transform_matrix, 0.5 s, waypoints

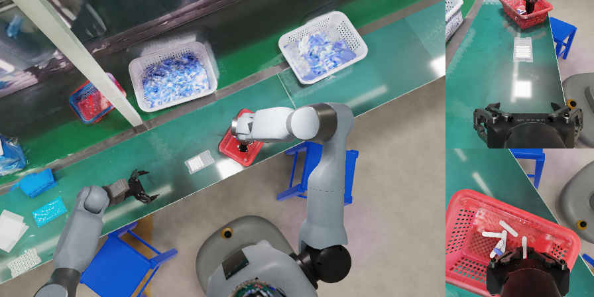R 432 -283 15, 0 0 -100, -72 69 0, 8. L 499 123 50, -5 -57 -82, -100 9 0, 103. Camera 229 -44 1303, 19 -12 -98, -55 -84 0
right matrix: -0.695 -0.719 0.003 0.432 -0.719 0.695 0.004 -0.283 -0.005 0.001 -1.000 0.015; gripper: 0.008
left matrix: -0.077 -0.996 -0.049 0.499 -0.815 0.091 -0.572 0.123 0.574 -0.005 -0.819 0.050; gripper: 0.103

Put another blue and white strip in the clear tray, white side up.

right matrix: -0.698 -0.716 0.003 0.433 -0.716 0.698 0.009 -0.282 -0.008 0.004 -1.000 0.026; gripper: 0.002
left matrix: -0.078 -0.996 -0.049 0.499 -0.814 0.092 -0.573 0.123 0.575 -0.005 -0.818 0.050
